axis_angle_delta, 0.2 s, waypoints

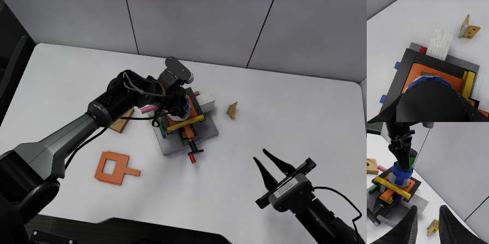R 290 -193 266, 73 65 -20, 67 -62 40, 19. L 447 27 182, 39 -32 -86, -62 -78 1, 44. Camera 101 -46 870, 38 6 -92, 16 -99 0

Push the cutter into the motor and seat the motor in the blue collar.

right position: 0.0 0.0 0.0; rotation: 0.57 0.82 -0.11 0.1; gripper: 1.8
left position: -0.1 1.5 0.0; rotation: 0.99 0.15 -0.04 1.3; gripper: 0.0
